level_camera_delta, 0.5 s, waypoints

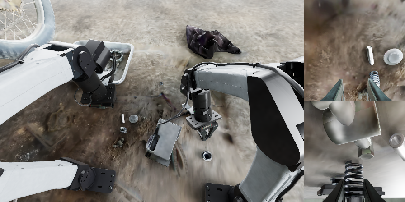R 171 530 117, 21 81 -55, 93 1 37, 21. L -188 453 216, 0 100 0, 100 0 1, 28. Camera 562, -5 89 45, 100 5 0

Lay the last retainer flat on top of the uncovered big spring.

R504502500499500498531 L500500500500500500501
